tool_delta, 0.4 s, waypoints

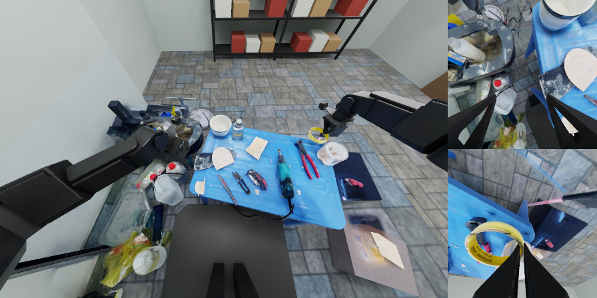R 498 486 378, 4 100 -9, 95 -1 32, 5. L -195 469 286, 17 91 39, 92 0 -40, 86. Base. Camera 568, 0 87 50, 100 0 0

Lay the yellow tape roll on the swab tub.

R510495471500503499495 L500500500500500500501 B500500500
